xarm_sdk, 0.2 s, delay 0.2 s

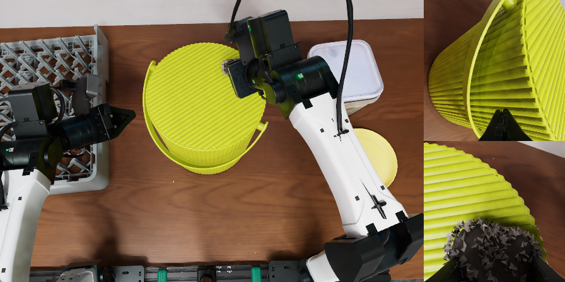R 423 -86 286, 55 28 -79, 42 -91 -3, 44. L 338 149 261, 49 -70 -52, -16 -66 73, 0. Camera 66 -15 885, 32 -1 -95, -3 -100 0
right.set_servo_cartesian([423.3, -85.7, 285.8, -177.8, -38.1, 23.3])
right.set_gripper_position(411)
left.set_servo_cartesian([338.0, 148.7, 260.6, 125.6, -25.6, 17.7])
left.set_gripper_position(0)

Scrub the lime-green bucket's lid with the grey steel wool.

right.set_servo_cartesian([436.5, -148.1, 300.5, -179.5, -40.3, 17.8])
right.set_gripper_position(355)
left.set_servo_cartesian([333.6, 157.6, 255.6, 105.4, -16.4, 23.7])
